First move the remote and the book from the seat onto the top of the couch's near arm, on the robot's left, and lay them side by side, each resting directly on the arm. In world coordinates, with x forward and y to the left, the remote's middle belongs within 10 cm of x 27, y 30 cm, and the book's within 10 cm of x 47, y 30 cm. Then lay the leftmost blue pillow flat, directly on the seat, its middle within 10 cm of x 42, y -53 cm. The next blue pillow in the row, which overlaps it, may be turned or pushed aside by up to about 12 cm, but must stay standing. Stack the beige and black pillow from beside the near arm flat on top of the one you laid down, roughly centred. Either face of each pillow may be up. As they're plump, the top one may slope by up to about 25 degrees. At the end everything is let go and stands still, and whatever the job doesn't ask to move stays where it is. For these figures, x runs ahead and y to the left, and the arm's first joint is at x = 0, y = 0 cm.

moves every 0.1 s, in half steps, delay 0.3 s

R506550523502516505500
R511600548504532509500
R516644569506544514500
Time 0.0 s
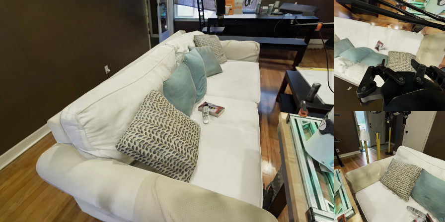C535 R550531437519596521487524404089e637458357

R522668581508552515500
R522672583507554517500
R521668582509556518500
R519664582509556518500
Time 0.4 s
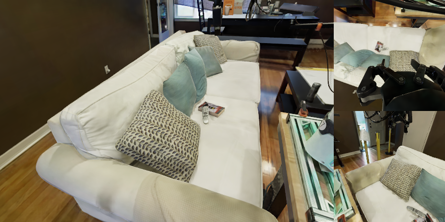C535 R552547444517597519470524408089e634459360

R517662581509556518500
R516662582510556516495
R515664584507556517495
R515664584507556517494
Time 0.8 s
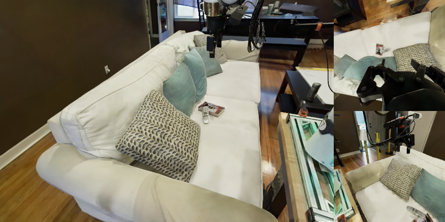C535 R555572456514597519445523420089e624461368

R513666585507556517500
R512668587509556518500
R510666590509556518500
R507668596509558518500
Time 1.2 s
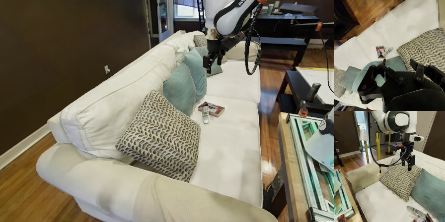C535 R559597467511598519424521438083e612467380

R507668600509558518500
R506670602509556518500
R505672604509556518500
R503674603509556518500
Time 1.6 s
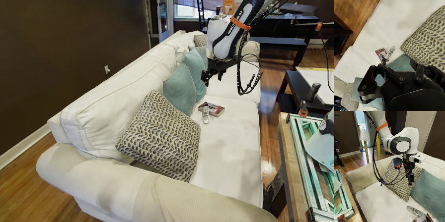C535 R562621477508598520409515462083e600479393

R502676602508556520500
R499678603508556520495
R499678603508556520495
R493630580508540515500
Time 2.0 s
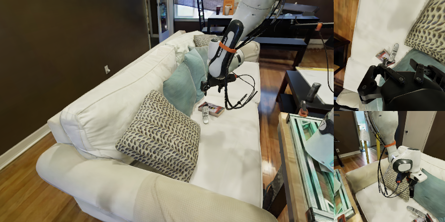C535 R565645489506597521401509489083e592497407

R487580556505524512500
R482536536504514509500
R478506525503508508500
R484494519501506507500
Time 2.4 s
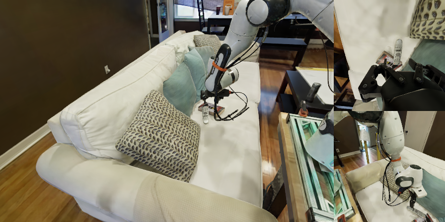C535 R568667499506597523401503509078e589515416

R488496514500506504500
R493498510500506504500
R495500506498506504500
R495500506498506504500
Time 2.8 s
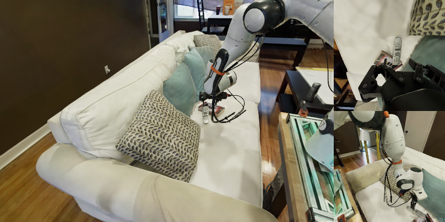C535 R566667501504597524401502511078e588519417

R495500506498504504500
R495500504498504504500
R495502504498504504500
R495502504498504504500
R495502504498504504500
R497500505498504504500
R497500505498504504500
R497500505
R497500505
R495500504
R496502503
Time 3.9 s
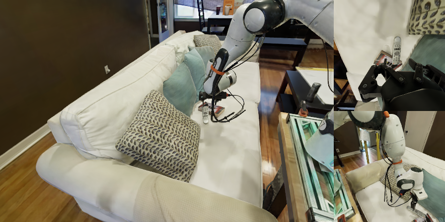C535 R566667501504597524401501512078e589519418

hold
hold
hold
hold
